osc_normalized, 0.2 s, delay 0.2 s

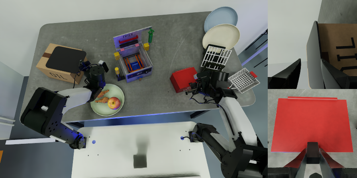R 262 -314 88, 56 15 -82, 26 -97 0, 18. L 396 281 152, 80 58 -17, -11 -12 -99, 31. Camera -38 14 801, 38 -1 -92, -5 -100 -2

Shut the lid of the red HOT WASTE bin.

[0.000, 0.000, 0.000, -0.002, 0.005, -0.002, -0.04, 0.004, 0.005, -0.059, -0.009, 0.004, 0.003, 0.32]
